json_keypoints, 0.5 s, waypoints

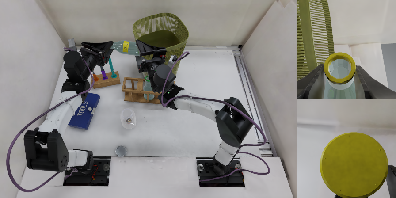R 407 60 358, 95 25 18, 16 12 -98, 89. L 427 185 358, 94 -35 4, -8 -9 99, 26. Camera -167 14 940, 50 1 -87, 0 -100 -1
{"right": {"points": [292.9, 30.0, 336.0, 398.7, 53.4, 411.2, 415.6, 66.0, 304.1]}, "left": {"points": [314.7, 227.6, 353.4, 425.2, 183.3, 380.9, 428.7, 187.6, 335.4]}}

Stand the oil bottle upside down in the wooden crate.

{"right": {"points": [313.6, 31.0, 330.9, 418.6, 61.5, 404.6, 433.6, 74.0, 297.0]}, "left": {"points": [314.7, 227.6, 353.5, 425.9, 184.2, 371.7, 428.0, 186.8, 344.7]}}
